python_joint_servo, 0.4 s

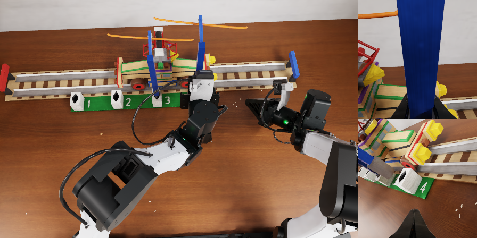R joints -14 101 40 22 -59 6, 393 -200 102, 60 73 -32, 44 -64 -62, 0. L joints -46 117 62 48 -44 -4, 447 -48 179, 99 -4 -10, -4 -100 1, 16. Camera 29 22 899, 37 -1 -93, -4 -100 0
right.servo_j([-0.249, 1.770, 0.692, 0.392, -1.025, 0.100])
right.gripper.move(0.000)
left.servo_j([-0.809, 2.044, 1.080, 0.840, -0.764, -0.076])
left.gripper.move(0.016)

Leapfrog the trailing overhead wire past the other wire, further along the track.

left.servo_j([-0.816, 2.115, 1.159, 0.850, -0.824, -0.094])
left.gripper.move(0.000)
